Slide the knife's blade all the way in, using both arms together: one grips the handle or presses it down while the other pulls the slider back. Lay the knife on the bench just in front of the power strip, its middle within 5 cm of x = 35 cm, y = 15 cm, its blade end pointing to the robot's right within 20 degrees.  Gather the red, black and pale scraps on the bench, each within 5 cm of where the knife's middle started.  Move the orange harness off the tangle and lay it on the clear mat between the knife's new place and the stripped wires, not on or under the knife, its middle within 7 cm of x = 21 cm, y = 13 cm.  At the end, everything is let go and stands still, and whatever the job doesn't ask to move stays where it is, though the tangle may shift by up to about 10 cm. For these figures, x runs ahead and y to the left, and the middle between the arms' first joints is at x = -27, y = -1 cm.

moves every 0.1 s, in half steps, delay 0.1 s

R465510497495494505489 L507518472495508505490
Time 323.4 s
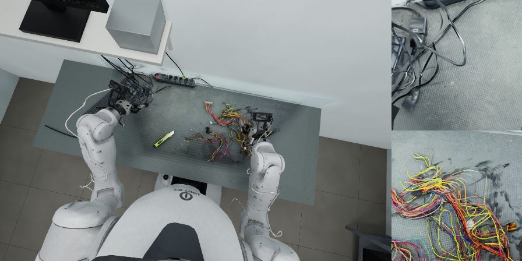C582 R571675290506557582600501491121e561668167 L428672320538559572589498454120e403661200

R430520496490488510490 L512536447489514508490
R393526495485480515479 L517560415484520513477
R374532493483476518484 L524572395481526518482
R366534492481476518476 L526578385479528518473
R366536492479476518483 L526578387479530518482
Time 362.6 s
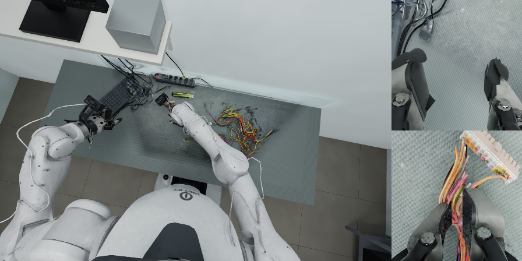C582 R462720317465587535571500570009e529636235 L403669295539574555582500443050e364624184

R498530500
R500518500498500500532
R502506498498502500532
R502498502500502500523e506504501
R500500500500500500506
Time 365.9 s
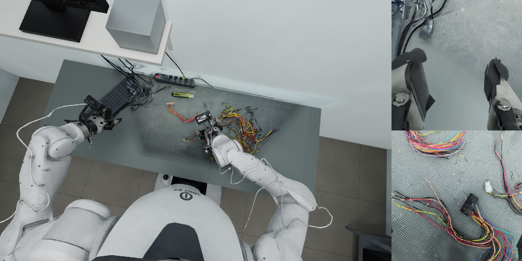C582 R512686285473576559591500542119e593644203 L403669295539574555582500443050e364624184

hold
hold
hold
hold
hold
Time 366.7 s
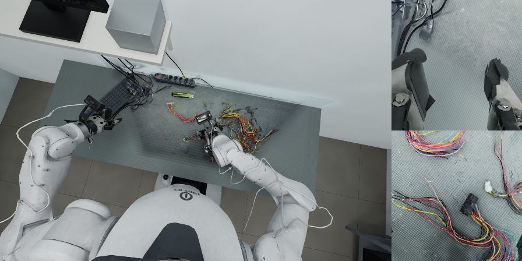C582 R513686285473576559591500542119e593644203 L403669295539574555582500443050e364624184

done
